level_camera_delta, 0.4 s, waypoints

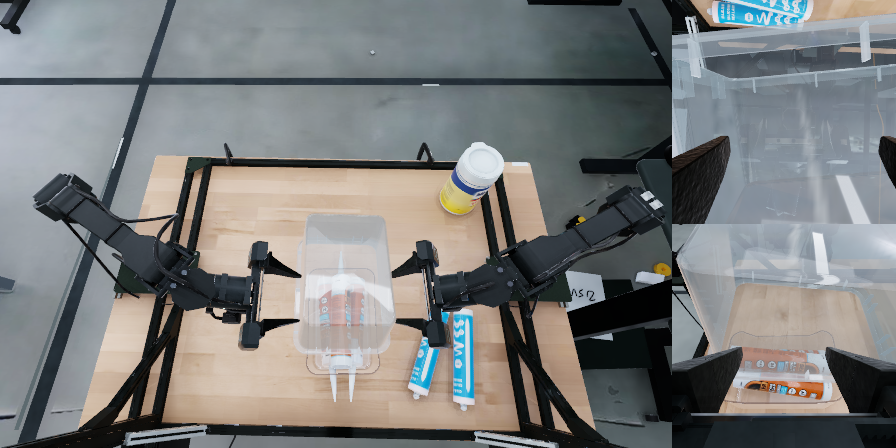R 107 636 128, -89 46 -3, -2 2 100, 79. L -78 627 126, 93 36 -1, 0 4 100, 79. Camera 920, 0 92 40, 100 0 0

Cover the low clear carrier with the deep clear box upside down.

R496542465514500494501 L503548466515499517501
